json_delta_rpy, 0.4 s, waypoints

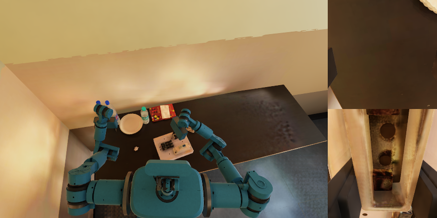R 431 -59 135, -8 16 -98, -88 -47 0, 27. L 464 423 145, 0 0 -100, 2 -100 0, 72. Camera -113 15 1344, 54 1 -84, 3 -100 0

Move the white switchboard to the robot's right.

{"right": {"position": {"x": 7.9, "y": -204.1, "z": -37.2}, "rotation": {"roll": 0.9, "pitch": 0.5, "yaw": -5.4}, "grip": 0.00}, "left": {"rotation": {"roll": -0.1, "pitch": 0.0, "yaw": -0.1}}}
